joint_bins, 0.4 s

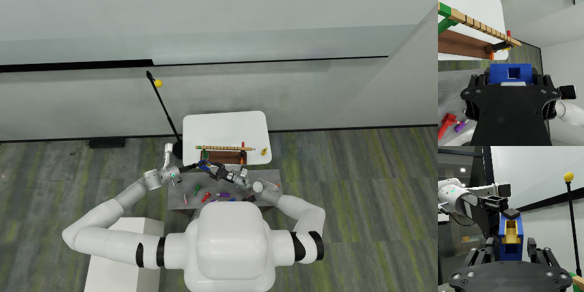R joints 25 28 -76 -72 51 -50 24, 362 62 277, 39 87 31, 92 -37 -11, 43. L joints -38 74 73 -112 -121 15 -6, 381 113 297, 40 -79 -47, -12 -55 83, 60. Camera 37 14 1368, 38 0 -93, -4 -100 -2

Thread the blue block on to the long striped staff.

128 125 129 129 127 130 127 159 128 128 128 128 128 128 128 68
